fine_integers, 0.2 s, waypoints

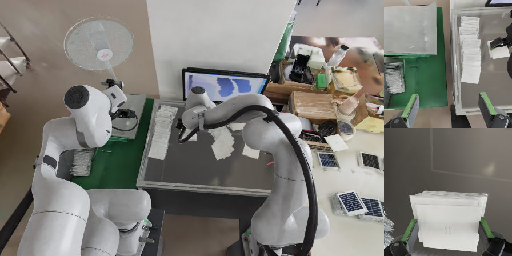R 530 99 20, -8 13 -99, 13 -98 -14, 90. L 349 368 382, 48 1 -88, 1 -100 0, 91. Camera -182 33 1145, 55 3 -83, 10 -99 3
52994,9881,1968,-30004,-2015,1057,9048,34882,36801,38231,-30420,-231,-7756,9066

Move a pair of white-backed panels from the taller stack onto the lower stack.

53143,9421,2106,-30484,-1752,981,9033,34883,36800,38234,-30420,-232,-7756,9067
